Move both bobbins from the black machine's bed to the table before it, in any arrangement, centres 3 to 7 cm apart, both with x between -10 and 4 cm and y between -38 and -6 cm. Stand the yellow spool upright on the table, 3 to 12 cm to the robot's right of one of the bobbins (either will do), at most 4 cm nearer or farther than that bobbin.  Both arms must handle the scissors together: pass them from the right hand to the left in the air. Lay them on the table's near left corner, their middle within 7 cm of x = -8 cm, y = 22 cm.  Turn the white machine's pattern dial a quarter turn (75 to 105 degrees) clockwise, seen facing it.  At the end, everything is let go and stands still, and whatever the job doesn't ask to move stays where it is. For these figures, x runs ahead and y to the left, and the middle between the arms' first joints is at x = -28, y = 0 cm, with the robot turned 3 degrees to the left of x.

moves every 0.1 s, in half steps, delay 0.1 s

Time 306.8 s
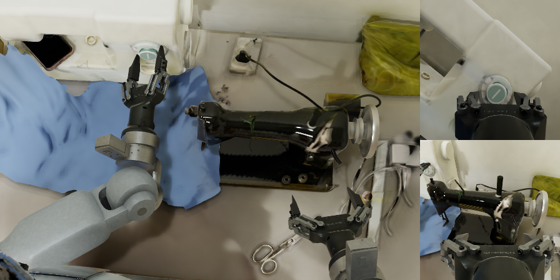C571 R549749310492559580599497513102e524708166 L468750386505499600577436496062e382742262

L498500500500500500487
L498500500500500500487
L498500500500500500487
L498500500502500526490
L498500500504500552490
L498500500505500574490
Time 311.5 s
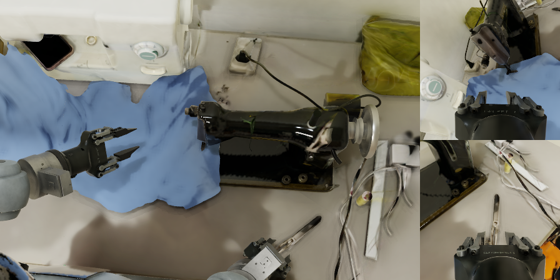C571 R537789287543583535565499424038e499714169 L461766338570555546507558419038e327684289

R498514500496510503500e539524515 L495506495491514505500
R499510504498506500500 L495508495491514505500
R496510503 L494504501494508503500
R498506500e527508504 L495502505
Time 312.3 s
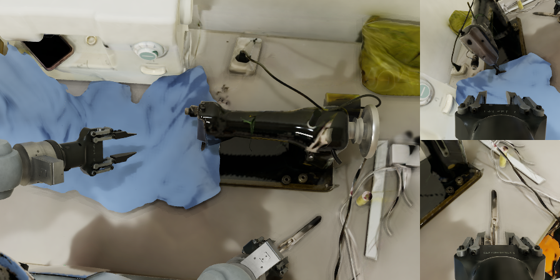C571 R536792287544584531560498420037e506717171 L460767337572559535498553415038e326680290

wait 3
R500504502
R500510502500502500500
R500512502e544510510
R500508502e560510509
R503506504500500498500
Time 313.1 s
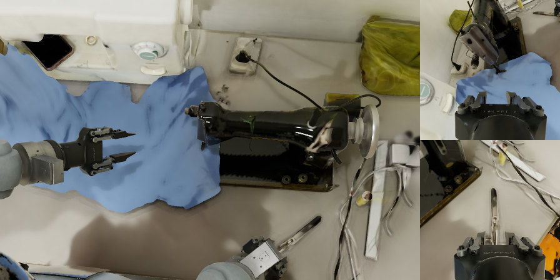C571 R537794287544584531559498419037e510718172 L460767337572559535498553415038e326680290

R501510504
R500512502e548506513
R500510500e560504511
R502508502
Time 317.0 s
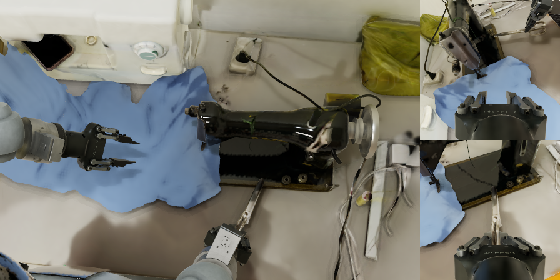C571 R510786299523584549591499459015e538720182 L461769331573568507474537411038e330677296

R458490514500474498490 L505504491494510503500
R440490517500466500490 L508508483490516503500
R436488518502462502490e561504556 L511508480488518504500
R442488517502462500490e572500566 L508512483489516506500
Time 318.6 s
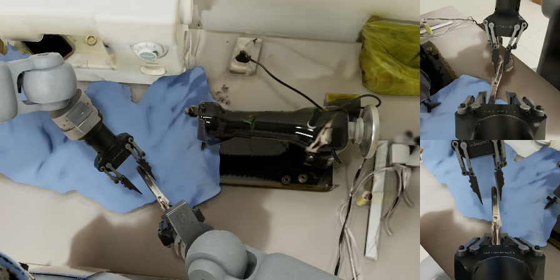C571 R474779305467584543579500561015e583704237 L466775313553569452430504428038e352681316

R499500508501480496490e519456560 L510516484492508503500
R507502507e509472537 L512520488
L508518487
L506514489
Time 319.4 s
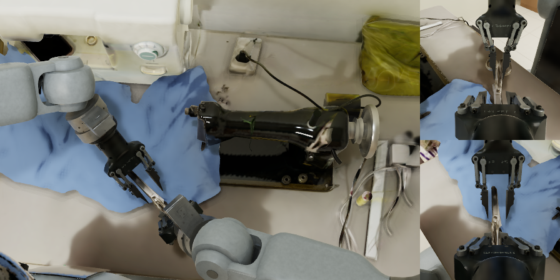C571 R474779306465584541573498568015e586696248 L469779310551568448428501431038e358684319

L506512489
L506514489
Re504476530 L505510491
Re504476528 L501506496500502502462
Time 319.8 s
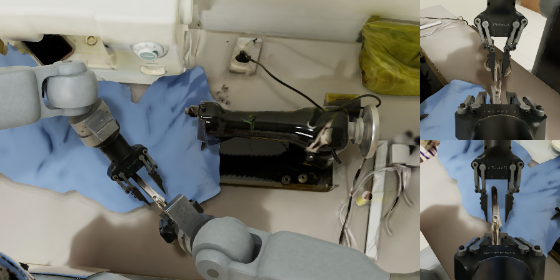C571 R474779306465584541573498568015e587694250 L470780309551568448428500431038e359685319

L499504496500500502462
L499502496500500500474
L499502496500500500482
L502502498500500500482
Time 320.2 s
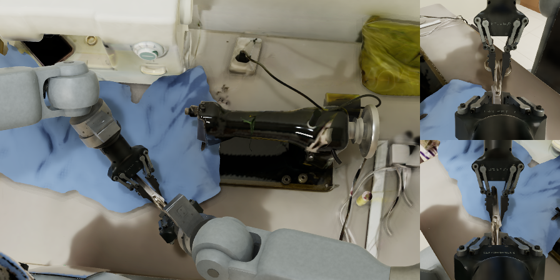C571 R474779306465584541573498568015e587693253 L470781309551569448428500431018e359685319

L502500498500500500482
L500500498
hold
hold
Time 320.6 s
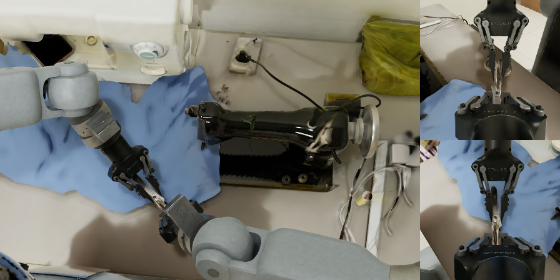C571 R474779306465584541573498568015e587692253 L470781309551569448428500431018e359685319

hold
R500500500500500502522
R500500500500500502522
R502500500500500500519
R502502498500498498506
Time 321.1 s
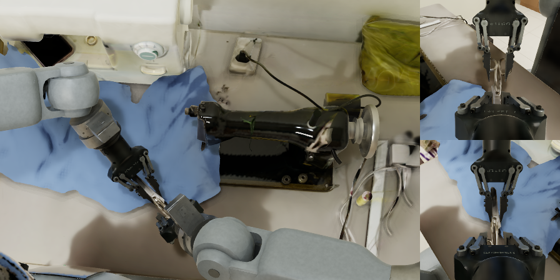C571 R474779307464584541573498568033e587692253 L470781308550569448428500431018e359685319

hold
hold
hold
R513484492500504500500
R526466486500508500500
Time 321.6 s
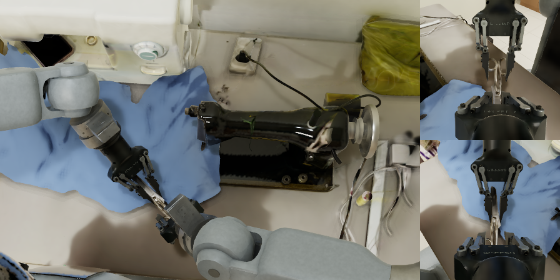C571 R475778306465584541574497567035e588690251 L470781308550569448428500431018e358685319

R547468493500518502500 L481502497500494500490
R563482505500526502500 L462502491500488500490
R559494505498524500500 L462502489500488500490
R556498508500524500500 L457500482500490500490
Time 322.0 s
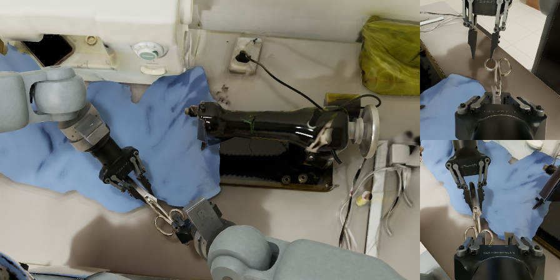C571 R485774306470584545582498557035e591684245 L465781308553569451432500427018e353684316

R563502515500526500500 L441500480500488500490
R560506511500524498500 L439502481498488500490
R563508517500524498500 L442502478498488498490
R565510515498526500500 L439500481500486498490
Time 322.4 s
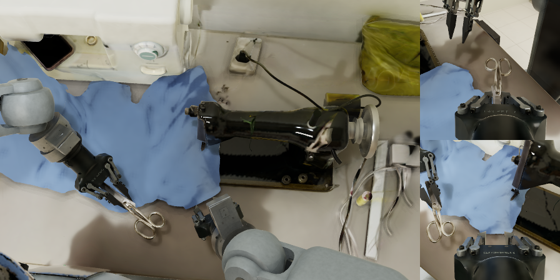C571 R498775309479584550592499540035e593678239 L453781305559569457440501420018e340681306

R565508517500526498500 L439502481500488500490
R563510517500526498500 L443500480500488500490
R565512519500526500500 L438500479500488500490
R561512517502524498500 L441502480498488500490
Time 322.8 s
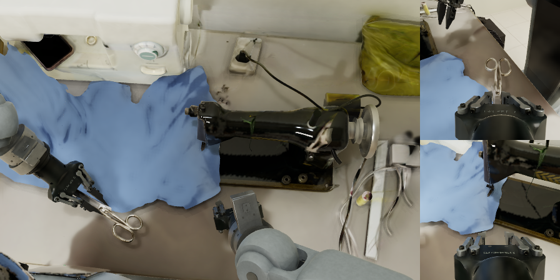C571 R511777313489584553598499522035e594675236 L439782302562569463449500414018e329677295

R559516518500528498500 L445502482498486498490
R559518520500532500500 L439506483500484498490
R543512518500522498500 L453508485500488500490
R539516515500524498500 L461510485498488500490
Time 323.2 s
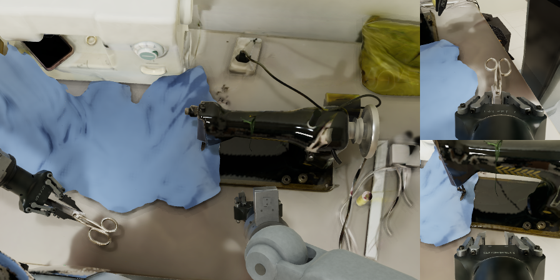C571 R521779316499584554600498504035e594674236 L428783300565569469457500410018e322673285

R544518522500532500500 L456512486500484498490
R546522522500536500500 L445524484498480500490
R542520524502538500500 L453526485498480500490
R522514511500522500500 L476514491500490500490
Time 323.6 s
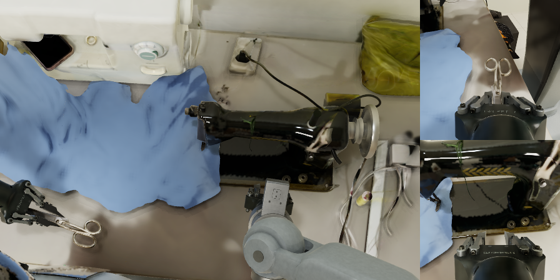C571 R531784320514584552597498476035e593679239 L419787298570568478470500405018e317669276

R518512512500520500500 L479518495500490502490
R524514513500528500500 L484520498500486500490
R516512512500522500500 L482518490498488500490
R513510508500520500500e490530503 L487518494
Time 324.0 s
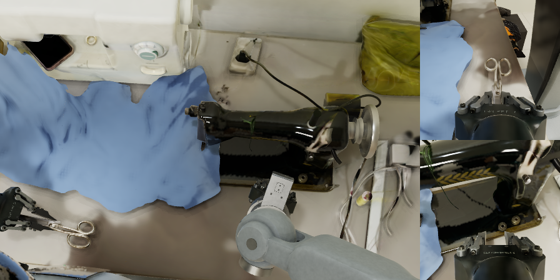C571 R535786322523584549592498461035e591685242 L415791296571569483477500403018e316668273

R513510508500522500500e488532504 L490518497
R511510508500520502500 L490518497
R507508507500514502500 L494512499
R509506505500514500500 L496512499
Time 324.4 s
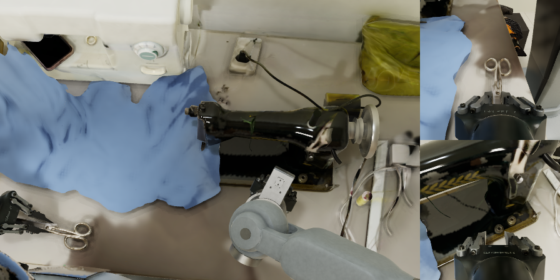C571 R538787323528584546587498450035e590690244 L413793296571569484478500402018e316668273

R509506505500516500500 L498514498
R507506507500516500500 L498514498
R507508507500516500500 L498512498
R505506505500514500500 L498510498
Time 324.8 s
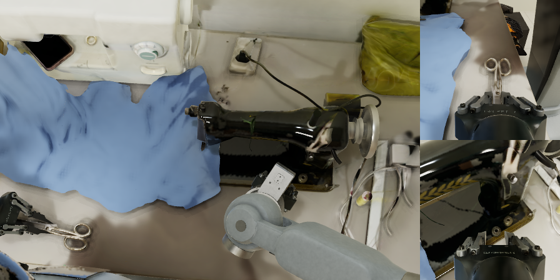C571 R540789324534584542580498440035e588693246 L413796296571569484478500402018e317669274

R503502504500506500500 L498506498500500500519
L500502500500500500519
L500502498500500500516
L500502498500500500505
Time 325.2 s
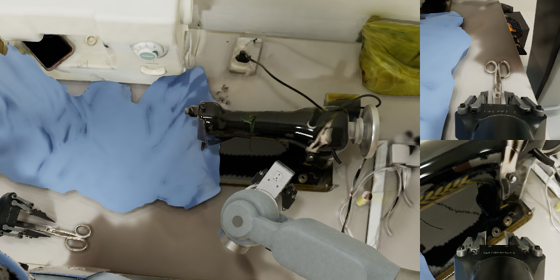C571 R540789324535584541578498437035e587695247 L412796296571569484478500402035e317670274

hold
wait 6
R507506503 L494482503
R511514506 L490464503
R511518504 L481444509500500500524
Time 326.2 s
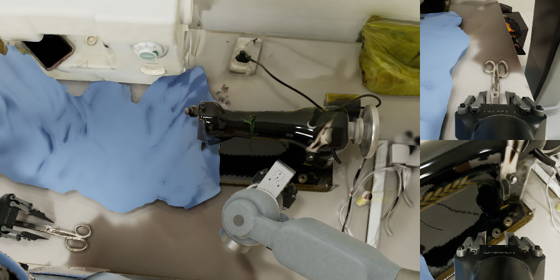C571 R541790326535584542578499437035e587695247 L411794295571569484478499402036e316668272

R506518501 L477432511502500498524
R500512500 L486454512502500500516
R500510498 L487460510
R498512498 L485456508
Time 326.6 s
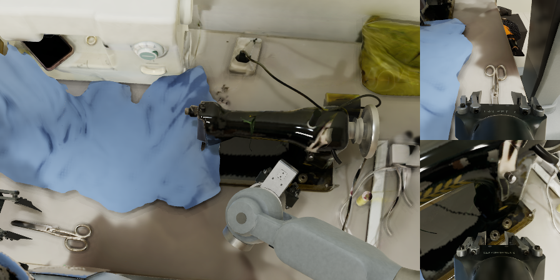C571 R542793326535584541578498437035e587695247 L407784296570569483477499403059e314662265

R498512498 L479458511
R496510499 L487468508
R498506498500502500472 L495482507
R497504496498502500472 L501490506
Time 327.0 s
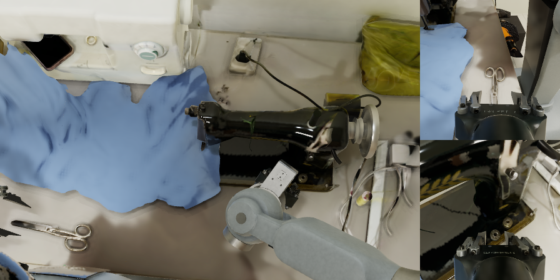C571 R542794326535584541578498437027e587696247 L403779298570569483478499403059e313660261

R497502496498500500481 L503494504
R498500498500500500490 L503494504
R498500498500500500490 L503496504
R498502498500500500490 L501496504
R496494499
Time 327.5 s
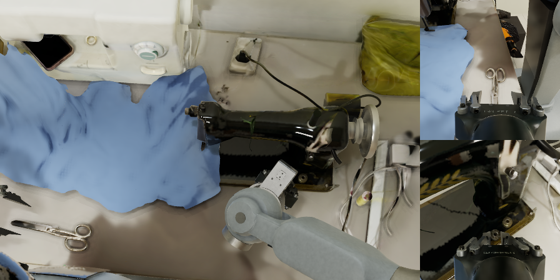C571 R542794326535584541577498437019e587696247 L404778298571569484478500403059e313660260

R497484496
R495480497
R496482499
R496484499
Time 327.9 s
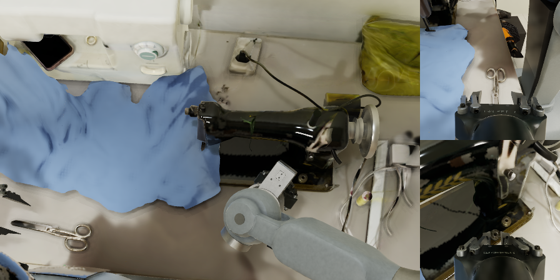C571 R541792325536584540577498437019e587695247 L404778298571569484478500403059e313660260

R498484498
R498484498
R498484498
R498488500e505488507
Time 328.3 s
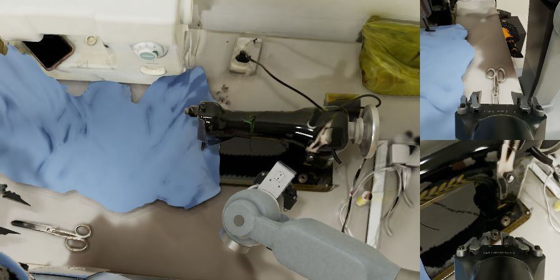C571 R541790324536584540577498437019e587694247 L404778298571569484478500403059e313660260

R498492502e503490508
R500496502
hold
hold
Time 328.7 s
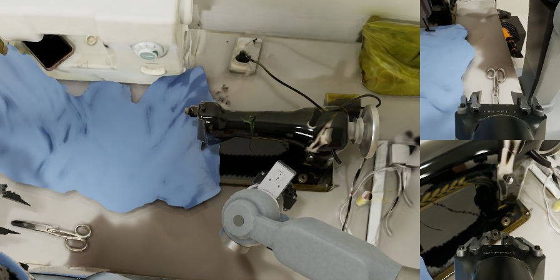C571 R541789324536584541577498437019e588693247 L404778298571569484478500403059e313660260

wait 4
R485498478500496500490
R469498454
R458504437498494500490
R459504439498492502490
R472504460498494502490
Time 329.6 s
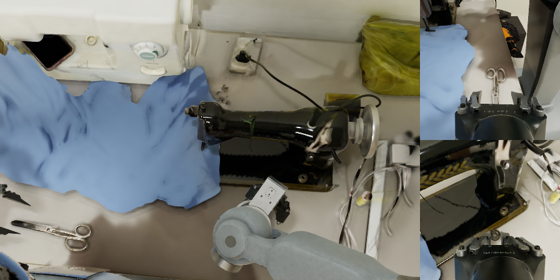C571 R535788316534584543579498439019e588694246 L404778298571569484478500403059e313660260

R479506465
R481508466500496500490
R477510469498494500490
R485514478
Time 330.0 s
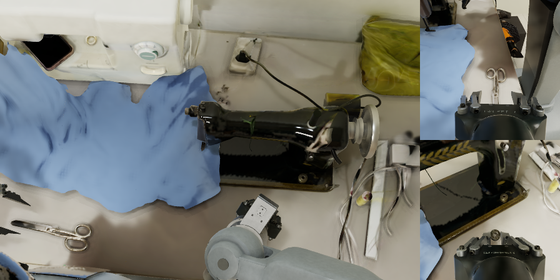C571 R531789309533584543581498442019e587695244 L404778298571569484478500403059e313660260

R487518484498496500490
R491520483
R497516490
R497516494
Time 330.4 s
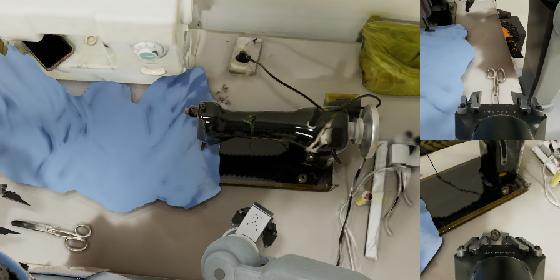C571 R529792306532584544583498444019e586697244 L404778298571569484478500403059e313660260

R499514496e497508490
R499516496e496508488
R500516498
R500514498
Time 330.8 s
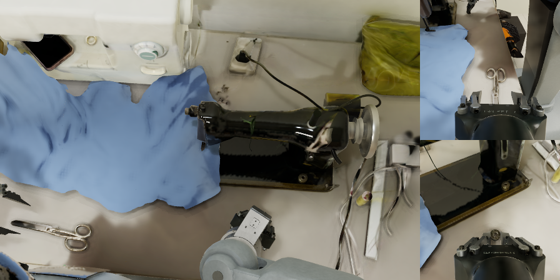C571 R528795305532584543583498444019e586698243 L404778298571569484478500403059e313660260

R502510500
R502506500500498500518
R502504498500498500518
R504502497500500500514
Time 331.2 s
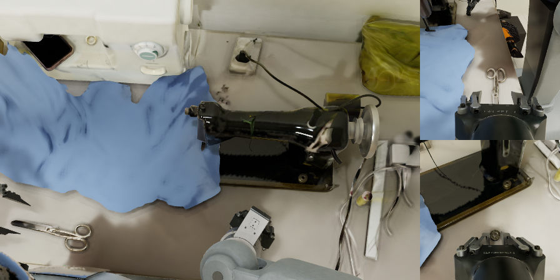C571 R528796306531584544583498444032e586699243 L404778298571569484478500403059e313660260

R502502498500500500505
hold
hold
hold
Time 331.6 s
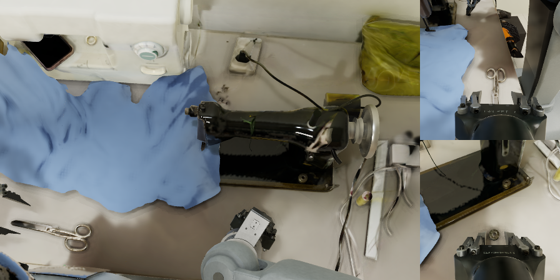C571 R528796305531584544583498445036e586697242 L404778298571569484478500403059e313660260

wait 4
R505474505
R512448510
R527454532
R541478548500496500500
R538490541
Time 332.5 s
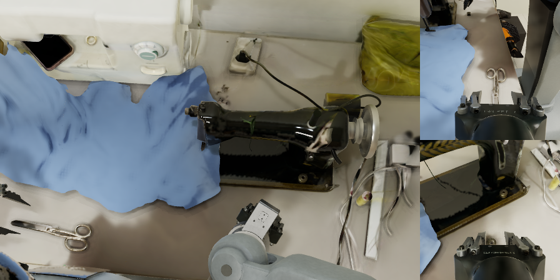C571 R533789310530585543584498446036e589692242 L404778298571569484478500403059e313660260

R540494539502498498500
R540500539502496500500
R535498529
R530498524500498498500
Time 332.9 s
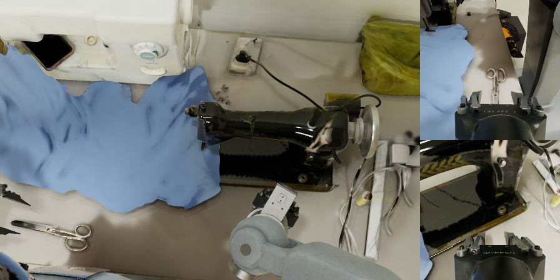C571 R541789317530584545585498447036e591687241 L404778298571569484478500403059e313660260

R526500526
R528498526502498500500
R521498521e502494488
R521500517500498500500
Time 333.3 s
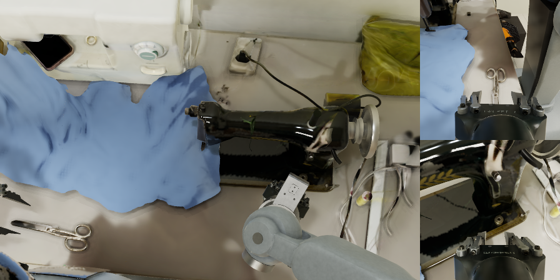C571 R545789321529584546586498449036e592685240 L404778298571569484478500403059e313660260

R518500515
R514502510500498498500
R510500511
R510498511500498500500
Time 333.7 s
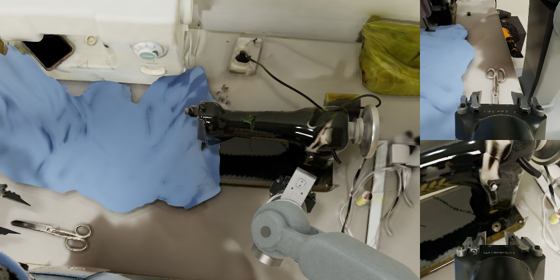C571 R548790323529584546587498450036e592684238 L404778298571569484478500403059e313660260

R510498511
R512498510500498500500
R510498511
R507498507
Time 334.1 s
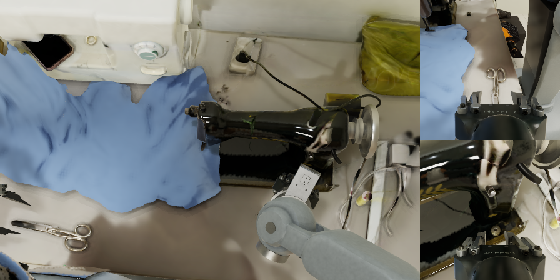C571 R549789325528584546587498451036e592683238 L404778298571569484478500403059e313660260

R503498504
hold
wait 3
R501510508
R504520514
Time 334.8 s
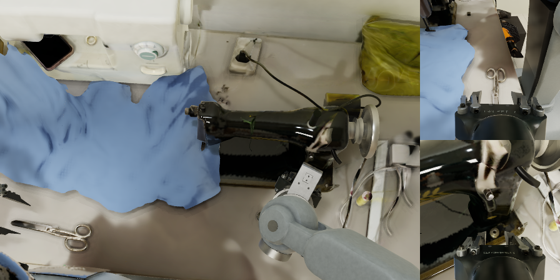C571 R550790326528584546587498451036e592683238 L404778298571569484478500403059e313660260

R503526510
R503526504500498500500
R500518498500498500472
R499508496498500500472
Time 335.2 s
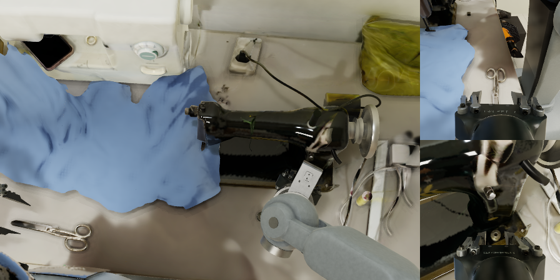C571 R551794327527584547588498452032e592685239 L404778298571569484478500403059e313660260

R496502499500500500481
R496502499500500500490
R498502498500500500490
R497502496500500500490
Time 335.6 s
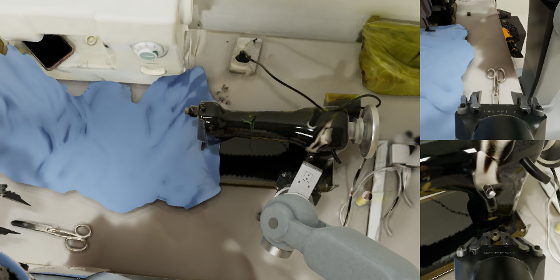C571 R551794327528584547588498452019e592685239 L404778298571569484478500403059e313660260

R497494496
R497486496
R495472493
R492462489
R493472495
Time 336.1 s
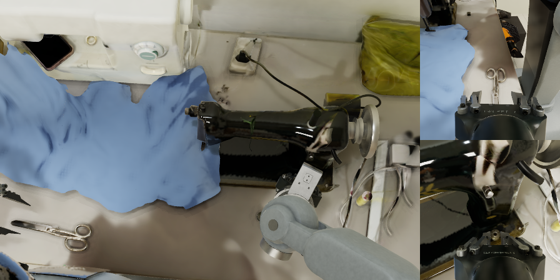C571 R551790325528584546587498451019e592683238 L404778298571569484478500403059e313660260

R496488501
R500496502
R498496502
R498496502
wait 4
R488500473498488500490
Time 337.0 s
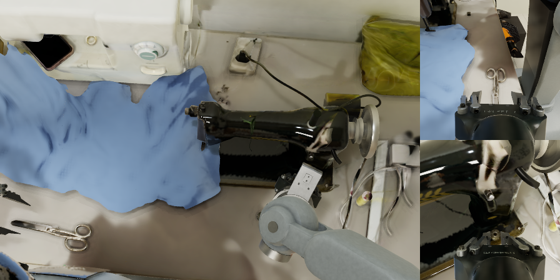C571 R550789325528584547588498452019e593680237 L404778298571569484478500403059e313660260

R476500447498474500490
R471504427498470500490
R471504427498472500490
R481504450496484501490
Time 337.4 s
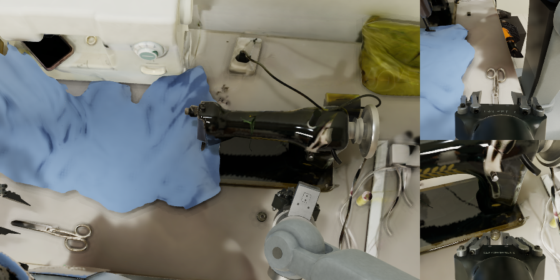C571 R545788315518584552595498470019e594674232 L404778298571569484478500403059e313660260

R484508458496484501490
R482510462500478500490
R490512461498484500490
R492516471498484500490
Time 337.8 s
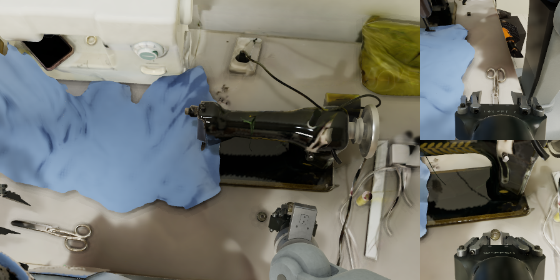C571 R542789308511584553598498482019e595669229 L404778298571569484478500403059e313660260

R491518479498482500490
R499524478498486498490
R504518485498490498490
R502518488
